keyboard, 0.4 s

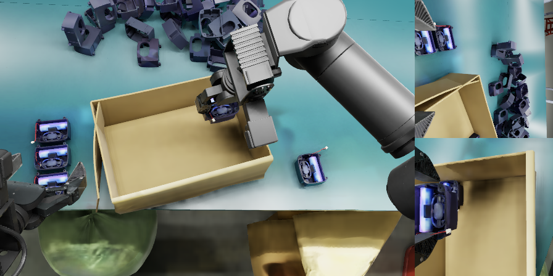R 81 683 363, -6 98 21, -95 1 -30, 75. L -233 649 222, 11 60 80, 99 -2 -13, 108. Camera 850, 7 92 38, 100 -8 0

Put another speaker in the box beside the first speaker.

R> a1 f84 w1 x35
